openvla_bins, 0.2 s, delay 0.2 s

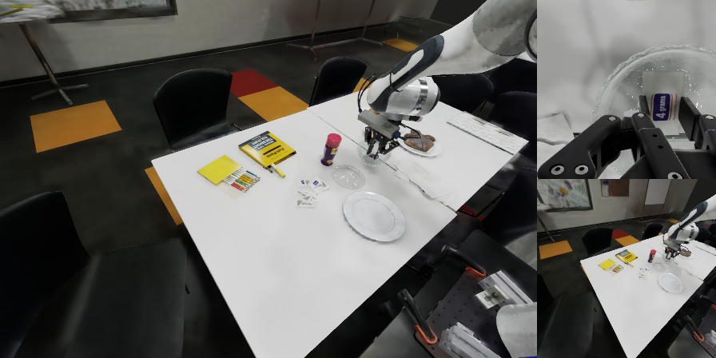R 403 -96 936, -8 71 70, -52 -62 58, 33. Camera 611, 7 -69 -72

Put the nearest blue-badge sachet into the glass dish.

128 128 128 129 128 129 130
